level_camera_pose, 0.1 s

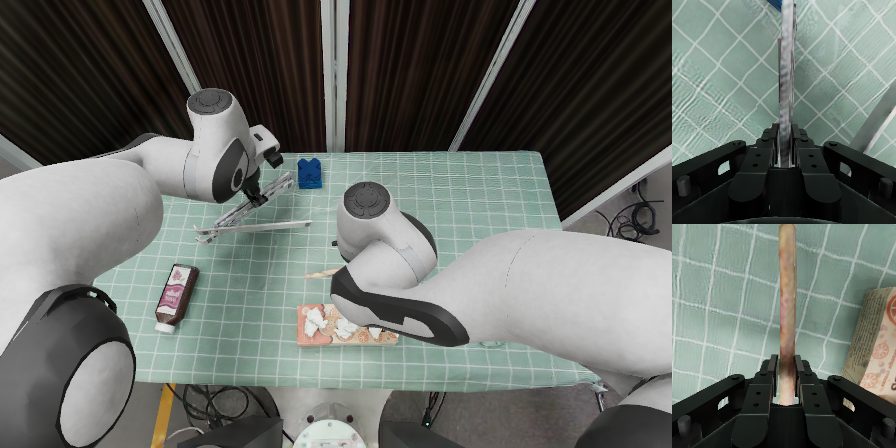R 42 804 247, 0 100 0, 20 0 -98, 14. L -198 773 402, 0 100 -1, 65 -1 -76, 10. Camera 881, 0 92 40, 100 0 0
R511701312500600500520500402014 L450693351500600499565499424010

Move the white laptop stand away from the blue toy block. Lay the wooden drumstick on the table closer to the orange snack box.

R506706313501600500513500401000 L449700350500600500565500424000
